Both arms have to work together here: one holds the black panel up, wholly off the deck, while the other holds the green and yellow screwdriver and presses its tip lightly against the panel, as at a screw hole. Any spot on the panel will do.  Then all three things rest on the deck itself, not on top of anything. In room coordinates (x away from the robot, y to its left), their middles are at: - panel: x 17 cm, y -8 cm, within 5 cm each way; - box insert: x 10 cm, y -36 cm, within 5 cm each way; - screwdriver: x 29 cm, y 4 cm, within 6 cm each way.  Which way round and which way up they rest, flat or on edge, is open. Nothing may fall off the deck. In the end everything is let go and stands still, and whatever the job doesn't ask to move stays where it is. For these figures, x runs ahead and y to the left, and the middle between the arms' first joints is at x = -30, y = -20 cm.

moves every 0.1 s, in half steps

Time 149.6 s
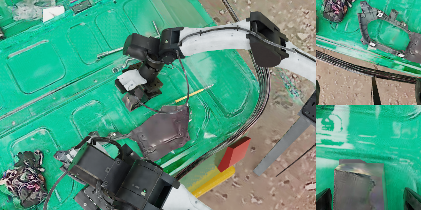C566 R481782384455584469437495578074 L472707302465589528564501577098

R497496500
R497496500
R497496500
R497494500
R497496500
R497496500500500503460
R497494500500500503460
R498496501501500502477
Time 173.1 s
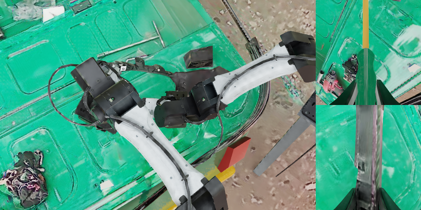C566 R502771372453576544505452588024 L461723345464590523584543466020

L503544537490498495490
L503544534492498496490
L504544536492498496490
L503544537492498496490
L499542530492498496490
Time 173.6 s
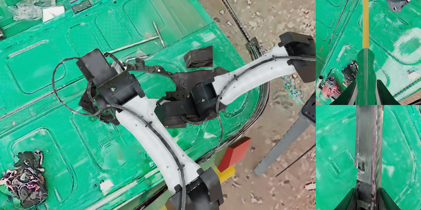C566 R503772372454577544505452588024 L462725350464591523584542466020

R499494498 L498540520492498496490
R499492498 L496538514492498496490
R499492498 L498536513492498496490
R499492498 L498536513492498496490
R499492498 L498536513492498496490
R499492498 L498534510493500498490
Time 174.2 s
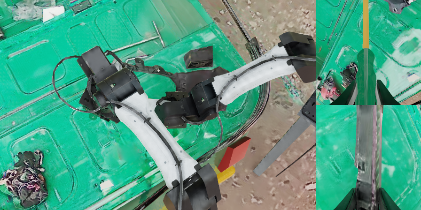C566 R503772372454577544504453588024 L462727352464591521585541467019

R497492500 L500526506493500498490
R498492501 L501516502
R498492501 L503512497
R498492501 L502506496
R498492501 L502502496
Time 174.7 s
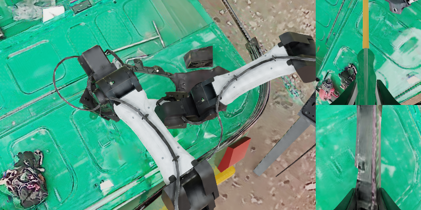C566 R503772372454577543504453588024 L461729353465591520585540467019

R498492501 L502502496
R498492501 L502502496
R498492501 L502502496
R498492501 L502502496
R500492503 L502502496
R498492501 L502502496
R498494501
R500496500
R500496500
R500496500
R500496500
R502496499
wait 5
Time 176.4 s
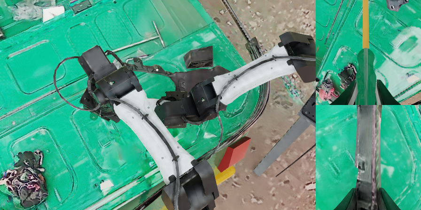C566 R502771372453577544504452588024 L462730353465592519585540465019

hold
hold
hold
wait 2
L491484471506502500490
L482470442508502501490
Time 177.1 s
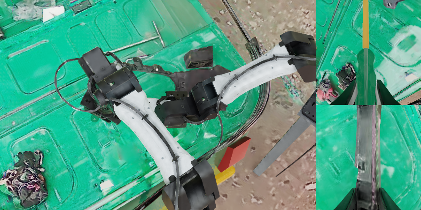C566 R502771372453576544505452588024 L462732350467593517585537464020

R505504496488492505490 L458470441530512501490
R508508494478484508490 L436468455551518504490
R516518491467474507490 L430480470562526502490
R521526488459466504490 L440496482563534497490
R515538487456456498490 L438516511562544492490
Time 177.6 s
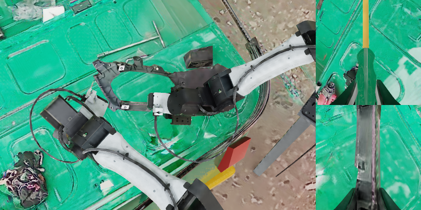C566 R502765368436573525501468595024 L446735339468584544583547472019

R510546484458448494490 L431524533563548491490
R494550474464436486490 L421544562553550489490
R483548467470428481490 L422572575541550483490
R469542461475424479490 L421572586532548488490
R455538457476420484490 L419558584530542495490
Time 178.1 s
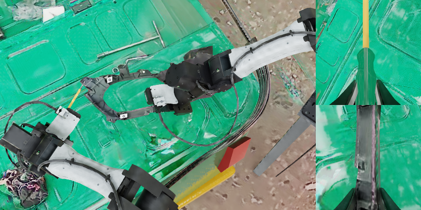C566 R498765367436576491469485594024 L429755349492574566582543462019

R452552456476420484490 L438564566516534497490
R459562458477420483490 L453582553503528495490
R462582467479430484490 L469578537497522497490
R461594473479438491490 L476570534496516501490
R473600481482454491490 L484544527497512503490
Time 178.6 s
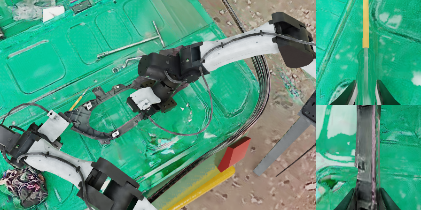C566 R490771364450580467439494579024 L422776354508577563580533450019

R482588476483460496490 L486530527495510504490
R493562480483472496490 L489508525501508504490
R500548484485482495490 L493506519502506506490
R504544489485486492490 L496506514
R504542492485488492490 L498508513
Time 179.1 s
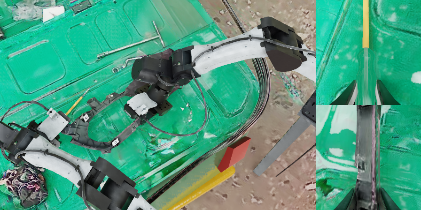C566 R487776362454579460429495571024 L421779356509579561578533446019

R502542493486490493490 L498508513
R502544493486490493490 L498508513
R505542496488492492490 L501506510
R506536498491496492490 L501508507
R506522498492498494490 L501508504
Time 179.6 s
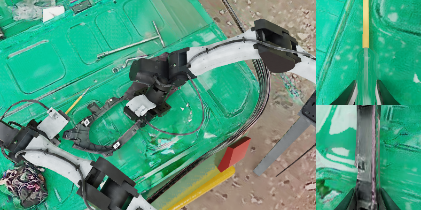C566 R487781361458578455427500568024 L420779357509578561577534446019

R505506496 L501508504
R502498496 L503508503
L503508500
L503508500
L503508500
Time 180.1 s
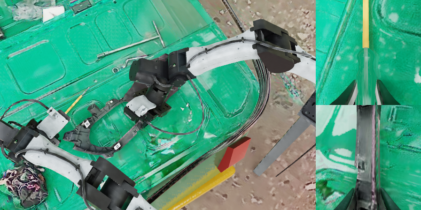C566 R487781360458577452426501567024 L420779358509578562577534446019

L503508500
L503508500
L502508499
L502506499
L503506500
R500500500502502499529 L502506499499500498525
R500500500500500500529 L502506499499500498525
R500502500500500500522 L503508497499500498519
R504506502 L506514492496498495500
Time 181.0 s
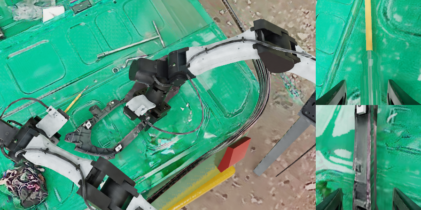C566 R487781360458577452426501567051 L419777359507577563576537446042

R504508502 L508514491495498494500
R504506502 L508514491495498494500
R507490505 L507500486495498494500
R511474509 L504486480496498495500
R516438515 L504462471
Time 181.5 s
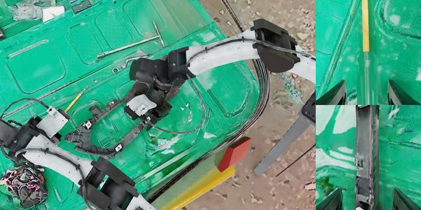C566 R489782361461579453426504568051 L421778358510577563577534446043

R517400520 L496436461
R536362506502514509500 L485396439
R554334486504528515500 L472354427505496512500
R587364460505546509500 L473328410510492518500
R606416436506560500500 L484314395512488521500
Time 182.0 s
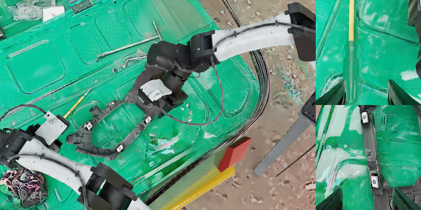C566 R500760361451578461437500578051 L425771347517581557580522444043

R623470422504566489500 L509298390511484522500
R623494432504572483500 L526286394512484524500
R598492458505570488500 L527308411511486522500
R573480475505564496500 L525340421510486518500
R543480495503546500500 L513388447509490516500
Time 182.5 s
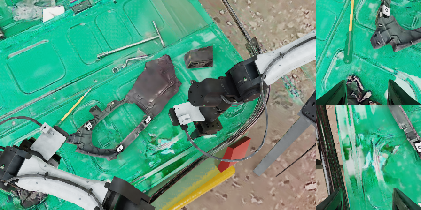C566 R520757346448583480466502594051 L430748331510581558583526450043

R525486508504530502500 L504414465509494513500
R513492512504518502500 L502424477509496513500
R515494508504510502500 L499424480509496513500
R515494503503506500500 L496424480509494516500
R516494500 L494424481509494516500
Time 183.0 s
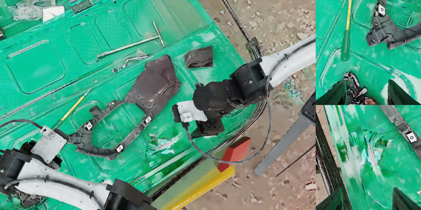C566 R521757348447584486476501597051 L431746329510581558583525451043

R512492498 L497426484509496516500
R506494498 L501436492509498513500
R504498499 L502456499508500509500
L503478503505500503500
L500494503
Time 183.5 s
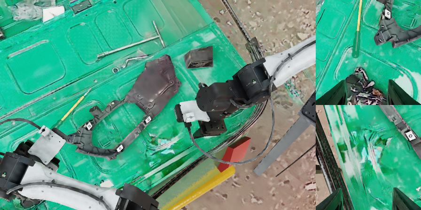C566 R523756347446583487477500597051 L430738327504579561582532453043

hold
hold
hold
hold
hold
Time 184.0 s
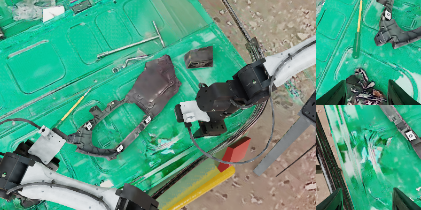C566 R523756347446583487477500597051 L431738327504579561582532453043

hold
hold
hold
hold
hold
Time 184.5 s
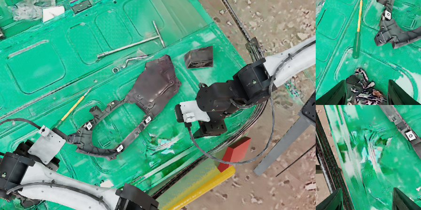C566 R523756347446583487477500597051 L431738327504579561582532453043

hold
hold
hold
hold
hold
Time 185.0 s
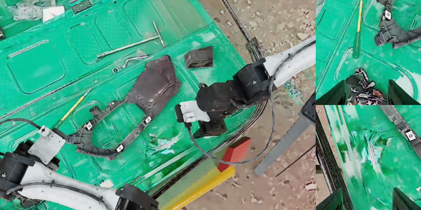C566 R523756347446583487477500597051 L430738327504579561582532453043

done
